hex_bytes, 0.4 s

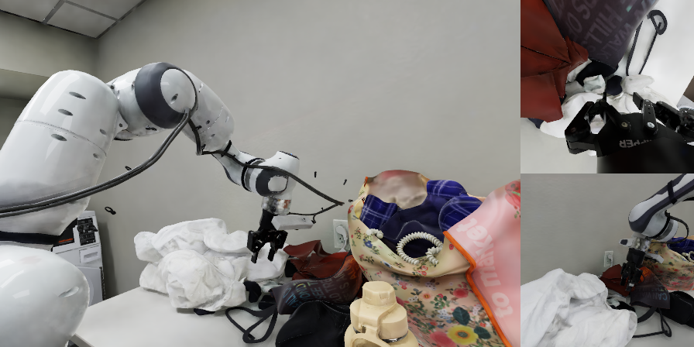R -17 280 908, -30 94 16, -79 -15 -60, 63. Camera 427, 0 1 100, 100 8 0

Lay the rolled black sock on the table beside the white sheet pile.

7B27DB88B800800800494
